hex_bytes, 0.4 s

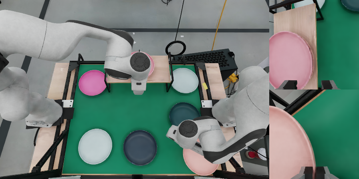R 270 896 69, 22 97 -13, -83 26 50, 4. L 19 724 395, 0 95 32, -2 32 -95, 31. Camera 1007, 0 92 40, 100 0 0

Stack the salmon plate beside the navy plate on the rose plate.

86F92B79B8187D1739FFF73979B8437B07FD7EA9A4
